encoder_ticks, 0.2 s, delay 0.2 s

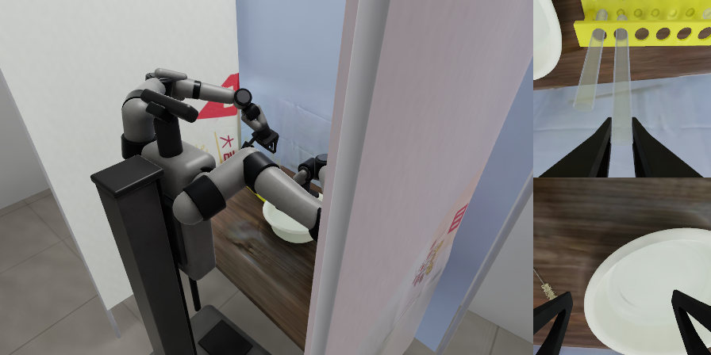R joints -16 82 -15 -142 -21 -47 -85, 307 -193 167, 0 -2 -100, 4 100 -2, 89. L joints -83 42 -76 -96 -56 -41 -41, 488 74 236, 41 -10 -91, 26 97 1, 17. Camera -433 -666 909, 63 53 -56, 64 -77 0
1862,2986,1876,429,1808,1519,1077,89,1104,2526,1180,955,1412,1576,1584,17

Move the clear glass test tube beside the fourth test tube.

1862,2986,1876,429,1808,1519,1077,89,1114,2522,1177,956,1402,1582,1589,13
